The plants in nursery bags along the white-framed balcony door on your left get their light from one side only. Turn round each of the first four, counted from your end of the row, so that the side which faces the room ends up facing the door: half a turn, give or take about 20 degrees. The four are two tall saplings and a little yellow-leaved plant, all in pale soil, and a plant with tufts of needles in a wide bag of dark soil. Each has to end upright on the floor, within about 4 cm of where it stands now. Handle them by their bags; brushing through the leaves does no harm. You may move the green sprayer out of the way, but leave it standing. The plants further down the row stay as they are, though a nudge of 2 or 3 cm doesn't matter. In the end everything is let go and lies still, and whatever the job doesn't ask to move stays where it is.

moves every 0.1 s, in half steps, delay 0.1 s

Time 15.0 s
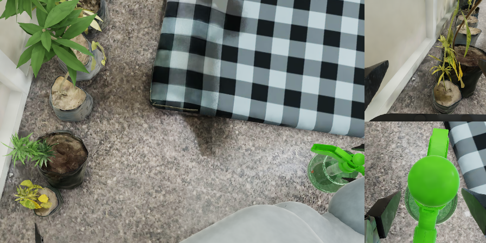C577 R597785289451585520538500593075e639628279 L403777254479528594598501522101e476706133

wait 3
R520462492500500500508
R542424483500500500508
R533410492501498503513
R504412506504494506509
R467446526504494509507
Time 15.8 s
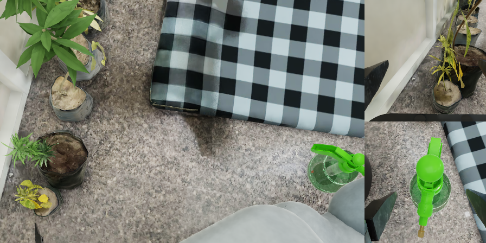C577 R603771287449584519536501593087e637619275 L403777254479528594598501522101e476706133

R445480535504494509500
R434492539504492509500
R433496540504492511500e511516487
R432498542504492511500e513524491
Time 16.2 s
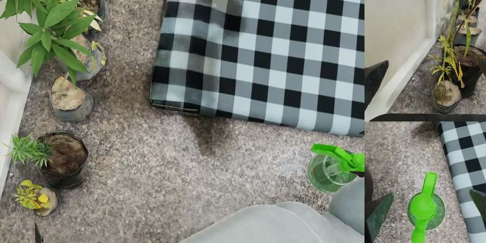C577 R591766294443580518531501595092e637616273 L403777254479528594598501522101e476706133

R434500543504494509500
R433500540504494509500
R431500539504492511500
R434500539502492510500
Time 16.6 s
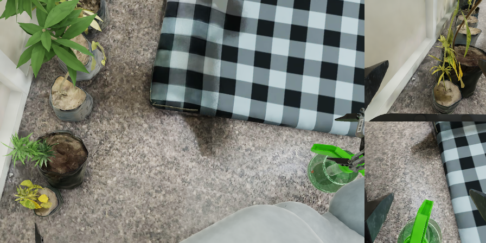C577 R580767301438576517527500596092e638621273 L403777254479528594598501522101e476706133

R437500540503492508500
R438500543504492509500
R438500543504494511500
R437502540503494508500
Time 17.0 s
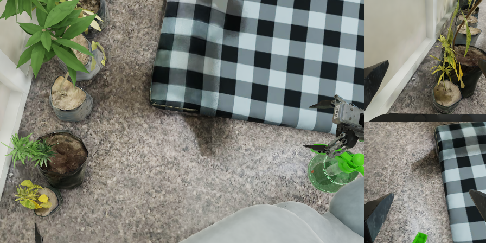C577 R565767309431571514521501598092e640629277 L403777254479528594598501522101e476706133

R436504539503492508500
R434502539504492511500
R437506536504494511505
R437508533502494510505
